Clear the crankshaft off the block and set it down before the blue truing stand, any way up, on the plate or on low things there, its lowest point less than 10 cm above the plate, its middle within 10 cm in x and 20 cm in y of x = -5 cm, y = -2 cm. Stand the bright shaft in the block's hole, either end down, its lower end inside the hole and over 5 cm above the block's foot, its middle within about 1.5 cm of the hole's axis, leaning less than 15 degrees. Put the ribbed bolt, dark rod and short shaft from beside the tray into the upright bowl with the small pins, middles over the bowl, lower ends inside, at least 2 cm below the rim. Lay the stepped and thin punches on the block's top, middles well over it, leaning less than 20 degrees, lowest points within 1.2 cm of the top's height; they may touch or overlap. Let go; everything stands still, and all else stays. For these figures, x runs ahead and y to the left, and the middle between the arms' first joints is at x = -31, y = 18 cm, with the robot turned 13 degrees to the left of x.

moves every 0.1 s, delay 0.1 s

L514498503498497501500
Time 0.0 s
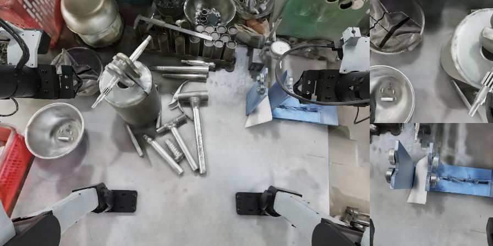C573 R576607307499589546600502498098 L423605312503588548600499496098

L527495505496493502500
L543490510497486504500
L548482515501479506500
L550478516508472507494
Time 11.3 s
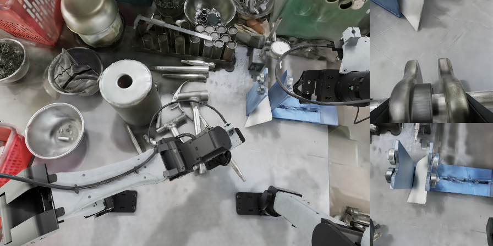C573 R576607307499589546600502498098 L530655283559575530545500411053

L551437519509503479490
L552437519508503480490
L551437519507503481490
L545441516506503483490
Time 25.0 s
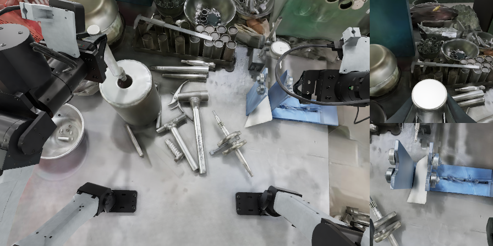C573 R576607307499589546600502498098 L454583326523533592597501475023

L496463487512499496490
L495463487512499496490
L495463487512500496490
L496463487512500496490
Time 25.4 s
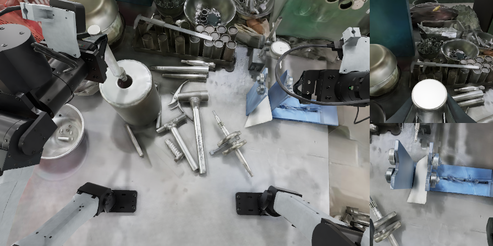C573 R576607307499589546600502498098 L454583326522533592597501476023

L496471488512500496490
L496479489512500496490
L496486490511500496490
L497488491511500496490
L497487491511500496490
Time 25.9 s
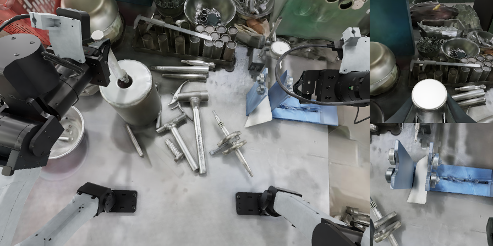C573 R576607307499589546600502498098 L455589327522533592597501476023

L497486490511500496490
L497485489512500496490
L497485490512500496490
L497490491512500496490
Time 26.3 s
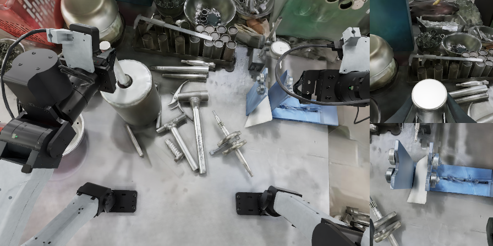C573 R576607307499589546600502498098 L455598326522533592597501476023

L497494492511500496490
L497500493511500496490
L498502494511500496490
L498501495511500496490
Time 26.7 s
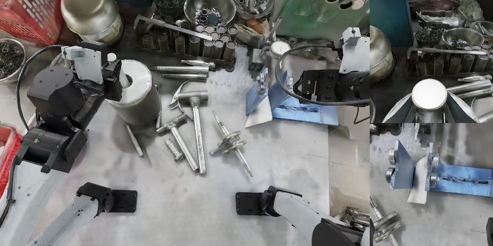C573 R576607307499589546600502498098 L455609326522532592597501476023

L498499496510500496490
L498491496511500496490
L499483497511500496490
L499483498509500497490
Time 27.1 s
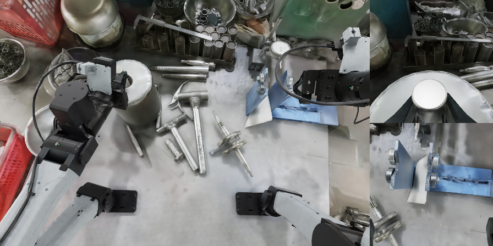C573 R576607307499589546600502498098 L454621326522534591597501476023

L499485499507500497490
L499489500505500498490
L499494500502500499490
L499492500
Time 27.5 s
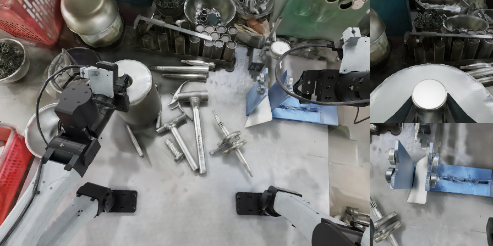C573 R576607307499589546600502498098 L454623326522533592597501476023

L499491500
L500491500
L500491500503500498490
L499491500
L499491501
L499491500
L499491500
L499491500
L500491500
L500491500
L500491500
L499492500
L499491500
L500491500
L500491500
L500491500
L499491500
L499491500
L500492500
L500492500
L500492500
L500492500
L500492500
L500492500
L500492500502500499530
L500492500502500499530
L500494500501500500523
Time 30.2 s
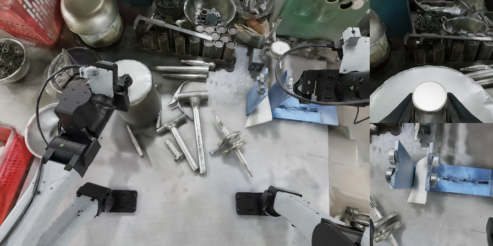C573 R576607307499589546600502498098 L455621326523531593597500476051

L500499500
hold
hold
L497496487
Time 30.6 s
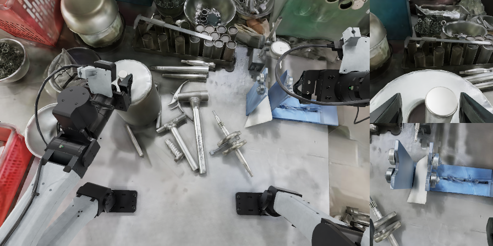C573 R576607307499589546600502498098 L454621326523530593597500476052

L494492474
L497488462497501497500
L502491457493501494500
L514502460483501489500
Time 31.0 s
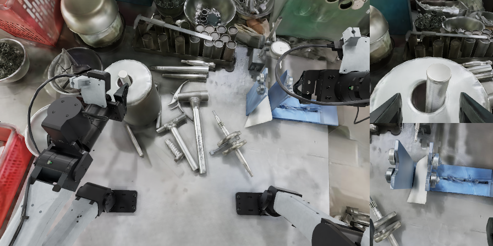C573 R576607307499589546600502498098 L453621314524537590597497475052

L523503466477500484500
L529507469472496482495
L531513470468493483495
L532521471465489486495
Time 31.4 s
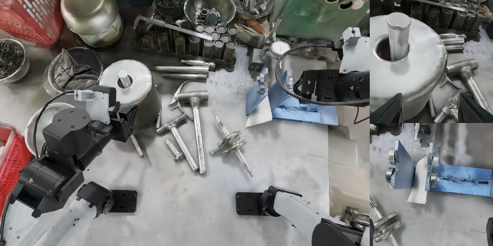C573 R576607307499589546600502498098 L463624300534558574594476475047

L531525472465485489500
L531531474466480495500
L531536475466477499500
L530540480470472504494
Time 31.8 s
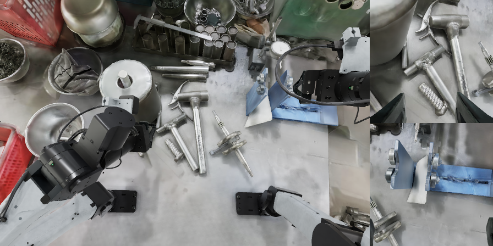C573 R576607307499589546600502498098 L475636289529583547595468497045

L528543483474469508494
L524539488481467511494
L521537492486466513500
L513532498491467513500
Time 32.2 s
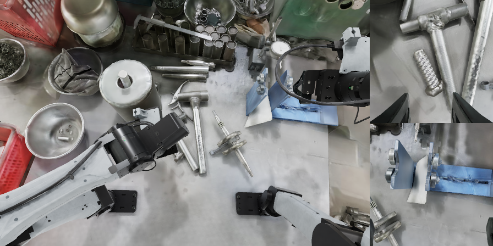C573 R576607307499589546600502498098 L484651283507596526594485530037

L506529504495469513500
L499521506499475510500
L497516506501481509500
L495512501501490507500
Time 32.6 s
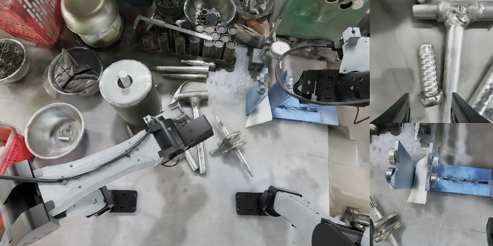C573 R576607307499589546600502498098 L487660283491598520583497555037

L495513496501496506500
L495509496501500505500
L492509496500500506500
L490509497499500507500
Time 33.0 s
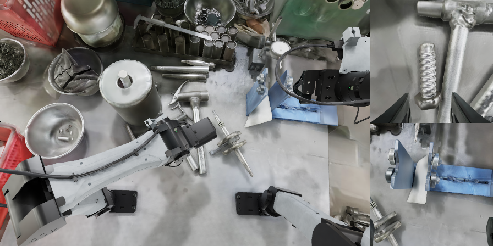C573 R576607307499589546600502498098 L487661283490597520581496558037

L490509497499501507500
L490508498499501507500
L490509498499501507500
L490508498499501507500
L490508497499501507500
L490508498500501507500
L490508498500501507500
L490508497499501507500
L490509497499501507500
L490509497499501507500
L490509497499501507500
L490509497499501507500
L490509497499501507500
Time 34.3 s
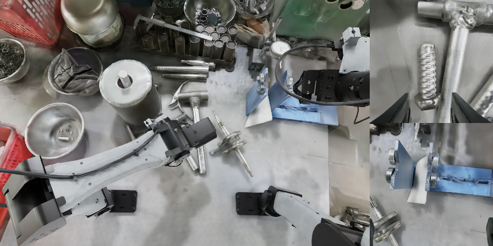C573 R576607307499589546600502498098 L487661283489597521581497559037

L492507498499501505500
L494504499500501503500
L496501499
L497501499
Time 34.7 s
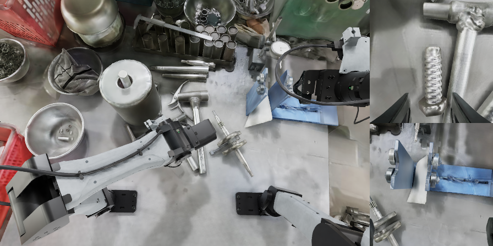C573 R576607307499589546600502498098 L486663283486597520581500558037

hold
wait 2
L498509501500500501500
L498518503
L497522504499500502500
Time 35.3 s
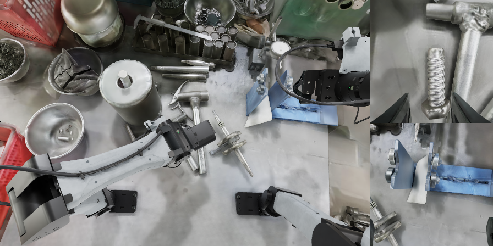C573 R576607307499589546600502498098 L485665283486597521581500558037

L495521505
L495519507499499502500
L493518509
L492519509
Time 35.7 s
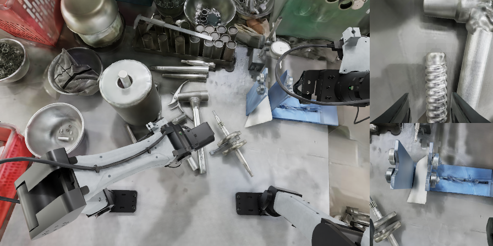C573 R576607307499589546600502498098 L485672284484597520581501559037

L492519508500499501500
L494516507
L495512506
L498507502500501500500
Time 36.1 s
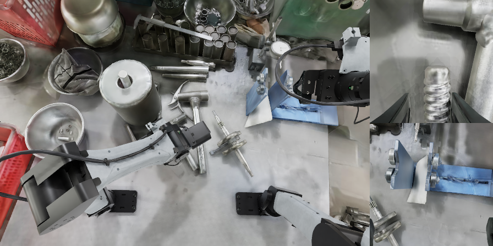C573 R576607307499589546600502498098 L484677285484597520580501560037

L501504499500502500500
L500502499
hold
hold
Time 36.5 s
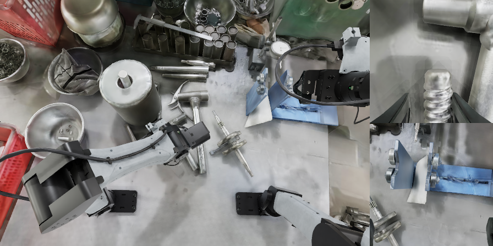C573 R576607307499589546600502498098 L483678285484597520580501560037

hold
L500501501499501500464
L500500501500501500464
L500500500499501500478
L499500500499501501478
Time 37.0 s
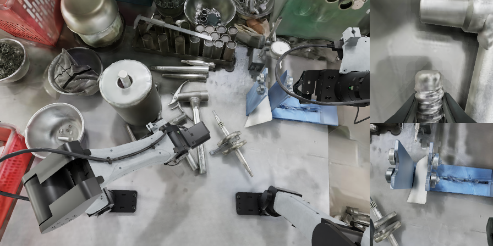C573 R576607307499589546600502498098 L484678286484597520581500559023

L499500500499500501478
L500484499501500500490
L501467499502500499490
L495451497503497498490
L497438502506495492490
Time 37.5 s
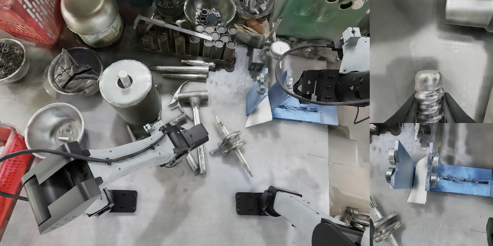C573 R576607307499589546600502498098 L479675282477596516581510558023

L479440503508487490490
L460449502507480492490
L443459502506472494490
L432468499504467496490
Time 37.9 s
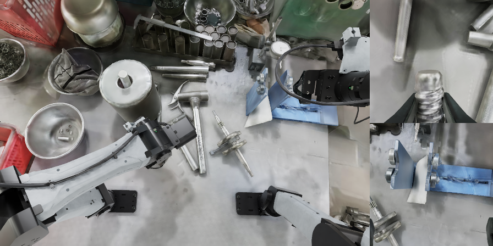C573 R576607307499589546600502498098 L466658281479596517571503571023

L430475499503462497490
L433478502504460498490
L433482507502467496490
L431485510500475495490
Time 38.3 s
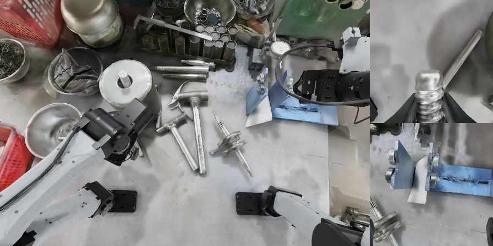C573 R576607307499589546600502498098 L442652282475596508533501594023

L429488514499491493490
L432490519499504493490
L434490527502518494490
L435490532503527496490
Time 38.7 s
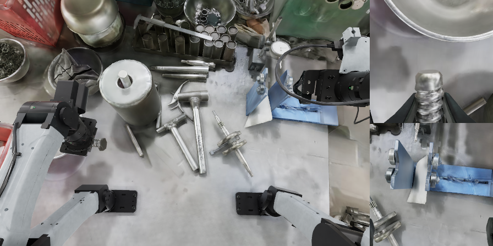C573 R576607307499589546600502498098 L416651286479598501516503599023

L435489535504536499490
L434488535505541502490
L442492533505545505490
L449497531505548507490
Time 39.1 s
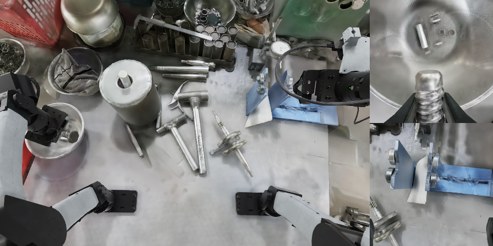C573 R576607307499589546600502498098 L393653295480598509543500590023

L465508524504536505490
L475517520504522502490
L488526513504511500490
L497537505503505497490
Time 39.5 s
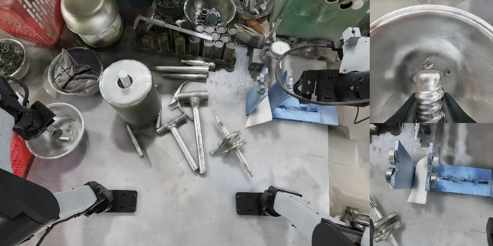C573 R576607307499589546600502498098 L383660301478596517565501576023

L501536501502503496490
L501531501502501496490
L500519503503501497490
L499512504503500498490
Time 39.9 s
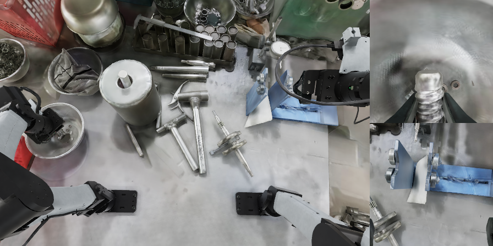C573 R576607307499589546600502498098 L384673300482597516567500574023

L499503505503501500490
L499498505502501502490
L499496505502501501514
L498495505502501501512
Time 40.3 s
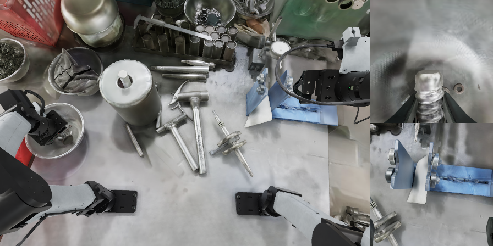C573 R576607307499589546600502498098 L384675300482597516567500574024

L497494506502501501510
L497495506
L497494506
L498494506
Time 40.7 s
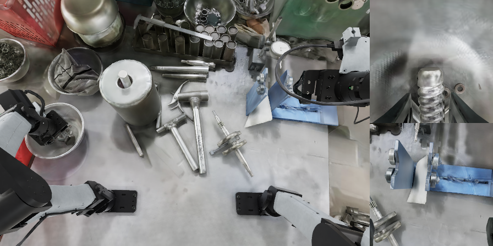C573 R576607307499589546600502498098 L384675300482597516567501574034

L500498504502501500500
L502501502501501499500
L502501502
L502501501
L501500502
L501500503
L501500503
L501499503
L501500503
L501500503
L501500503
L501500503
L501500503
L501500502
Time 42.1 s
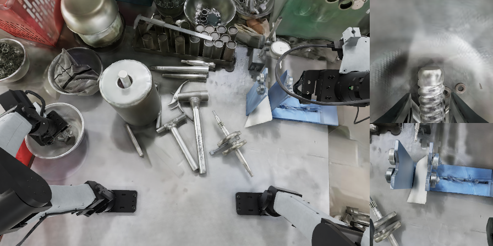C573 R576607307499589546600502498098 L384675300482597516567501574034

L501500502
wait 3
L502486500
L503472499
L503449500
L498427508506500504500
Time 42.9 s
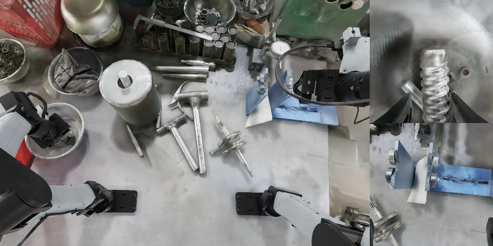C573 R576607307499589546600502498098 L388672295487599509568502574034

L511428507507497506500
L527440502505495506500
L544461495503492506500
L549474491502490508500
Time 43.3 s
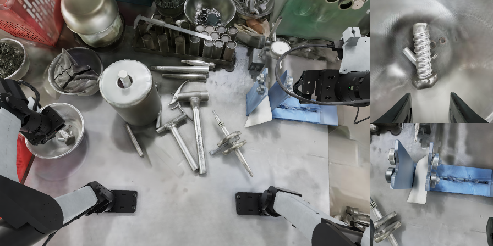C573 R576607307499589546600502498098 L398655295486599510570503572034

L552483487502491509500
L554492479501491509500
L553494478503494510500
L552494480505497511500
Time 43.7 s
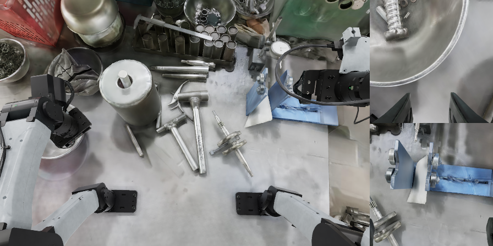C573 R576607307499589546600502498098 L420652290480597510573509568034

L550497481508501511500
L549500481511504510500
L547506480514507509500
L546510481517509507500
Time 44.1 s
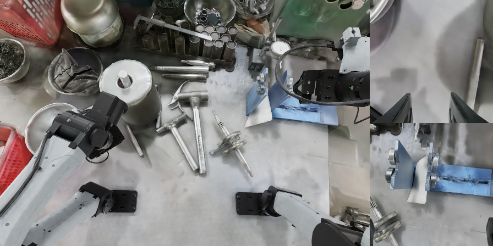C573 R576607307499589546600502498098 L441654283474594520584512553034

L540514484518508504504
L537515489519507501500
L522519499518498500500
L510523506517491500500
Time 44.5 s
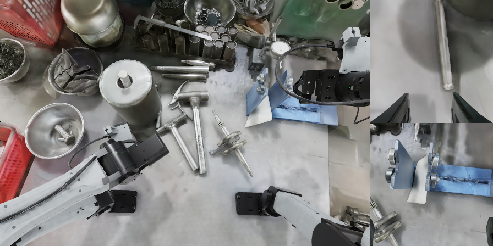C573 R576607307499589546600502498098 L456661277477590537592507539038

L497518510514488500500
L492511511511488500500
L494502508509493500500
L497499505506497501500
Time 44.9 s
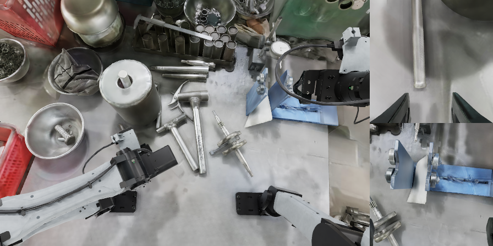C573 R576607307499589546600502498098 L457667279474586543588503548038

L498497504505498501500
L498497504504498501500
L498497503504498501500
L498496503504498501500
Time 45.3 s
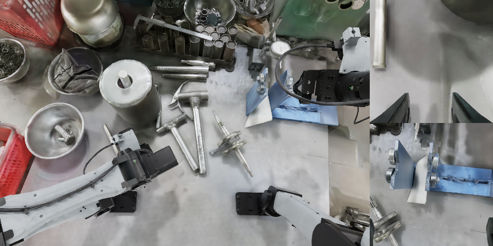C573 R576607307499589546600502498098 L457667279473586544588503548038

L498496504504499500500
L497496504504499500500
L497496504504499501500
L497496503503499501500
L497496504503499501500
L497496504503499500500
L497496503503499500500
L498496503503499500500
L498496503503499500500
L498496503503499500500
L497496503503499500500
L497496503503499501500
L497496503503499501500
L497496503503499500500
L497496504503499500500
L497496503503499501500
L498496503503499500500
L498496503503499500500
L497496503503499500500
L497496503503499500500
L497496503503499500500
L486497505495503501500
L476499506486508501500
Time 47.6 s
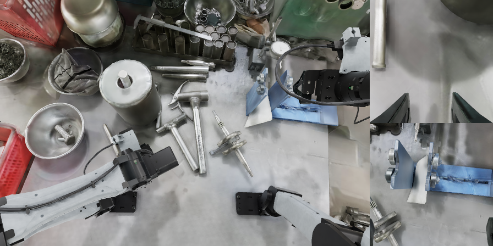C573 R576607307499589546600502498098 L456667280473586543587503549038

L469499508483509498500
L468500507483511496500
L469500507487511494500
L470500507490511493500
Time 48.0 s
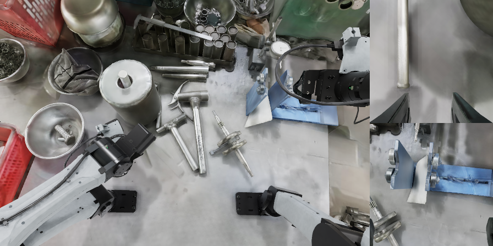C573 R576607307499589546600502498098 L442667284478593529587505549038

L474503508494509494500
L477506508498508494500
L484512506499504496500
L489515504499501498500
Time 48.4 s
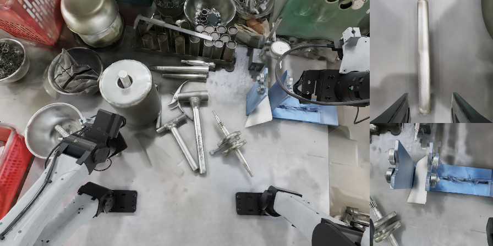C573 R576607307499589546600502498098 L434669287483594528587501549038

L495518504498501498500
L496520503498500498500
L497520503498500498500
L497520503498500498500
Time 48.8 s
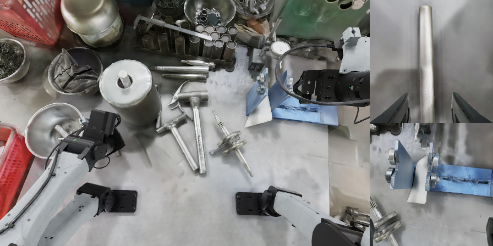C573 R576607307499589546600502498098 L433675289484595528587500549038

L497516503499500498500
L498513503
L498506501500500500500
L499503500500501502500
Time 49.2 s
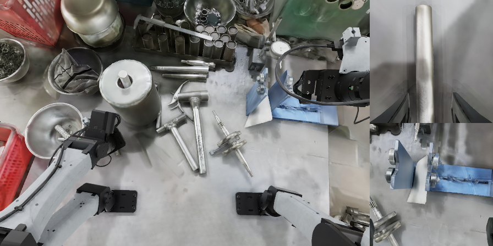C573 R576607307499589546600502498098 L432679291485595528587499549038

hold
L498499501
L498499500
L498499500
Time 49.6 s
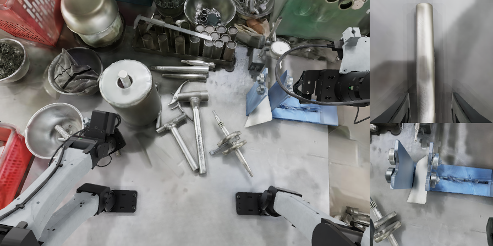C573 R576607307499589546600502498098 L432679291485595528587500549038

L498499500
L498499500
L498499500
hold
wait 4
